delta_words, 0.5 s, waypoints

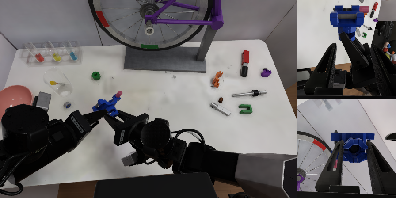R -95 469 169, -77 26 59, -60 -61 -52, 30. L -122 429 144, 52 58 62, 59 -78 23, 51. Camera 696, 0 91 42, 100 0 0

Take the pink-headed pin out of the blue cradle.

R up 5 near 1 tipleft 1 close 30 L down 1 tipaway 0 close 1
